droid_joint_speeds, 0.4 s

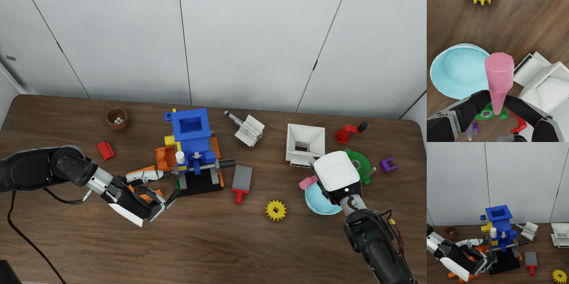R joints -18 -60 19 -23 -48 7 28, 448 -309 131, 32 -13 -94, 80 57 20, 13, tips 0 139 178, -5 169 174, -16 123 108, -30 128 112, -51 130 118. L joints -87 62 -100 -15 126 18 46, 363 66 228, 70 -70 -13, -53 -38 -76, 38, tips 48 133 169, 45 189 164, 39 129 100, 54 131 101, 76 130 103. Camera 102 -56 1005, 44 4 -90, 8 -100 0

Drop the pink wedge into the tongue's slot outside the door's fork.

[-0.21, 0.28, -0.04, -0.26, -0.04, 0.06, 0.44, 1.00, 0.000, 0.000, 0.000, 0.000, 0.000, 0.000, 0.000, 0.000, 0.000, 0.000, 0.000, 0.000, 0.000, 0.000, 0.000, 0.40, -0.08, 0.43, 0.04, -0.22, -0.03, 0.16, 0.62, 0.000, 0.000, 0.000, 0.000, 0.000, 0.000, 0.000, 0.000, 0.000, 0.000, 0.000, 0.000, 0.000, 0.000, 0.000]
